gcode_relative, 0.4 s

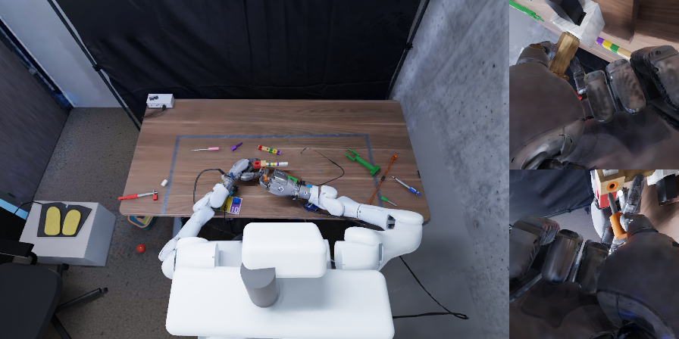R 452 15 118, 77 42 -47, 2 -75 -66, 14, tips -47 -154 236, -46 -176 237, -25 -147 137, -3 -149 133, 15 -155 126. L 528 26 72, 7 -86 -50, 100 9 0, 20, tips -69 152 225, -70 181 226, -35 153 129, -16 156 127, 5 164 120. Camera -160 41 1321, 48 2 -88, -1 -100 -2

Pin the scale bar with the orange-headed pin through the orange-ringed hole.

T1 G91 G1 X0.7 Y4.7 Z-9.3 A0.8 B-0.4 C0.4 S0.0
T2 G91 G1 X0.0 Y0.0 Z0.0 A0.0 B0.0 C0.0 S0.0
